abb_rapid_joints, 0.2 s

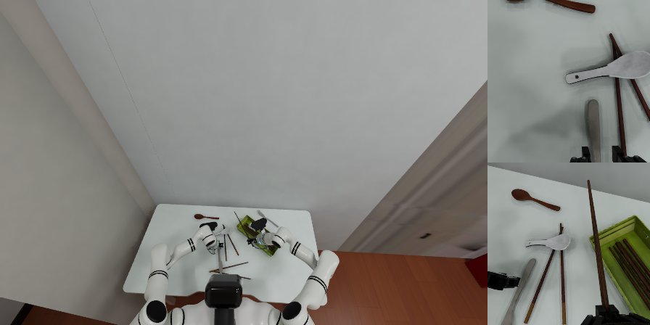R joints 46 77 -132 -91 69 52 27, 418 -92 140, 32 40 -86, 48 -85 -22, 7. L joints -59 -100 133 70 -53 -74 -67, 400 108 61, 21 -3 -98, 15 -99 6, 29. Camera -73 -64 1306, 70 1 -72, 1 -100 0
T_ROB_R: MoveAbsJ [45.9,77.4,-131.6,-91.4,69.0,52.3,26.6], vmax, fine, tool0;
T_ROB_R: g_MoveTo 6.6;
T_ROB_L: MoveAbsJ [-58.7,-99.6,132.7,70.0,-53.0,-73.8,-67.1], vmax, fine, tool0;
T_ROB_L: g_MoveTo 29.4;

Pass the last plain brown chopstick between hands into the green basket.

T_ROB_R: MoveAbsJ [43.8,75.2,-132.1,-87.0,74.4,50.7,13.5], vmax, fine, tool0;
T_ROB_R: g_MoveTo 0.0;
T_ROB_L: MoveAbsJ [-61.8,-104.0,133.3,61.0,-53.3,-72.7,-64.5], vmax, fine, tool0;
T_ROB_L: g_MoveTo 28.9;
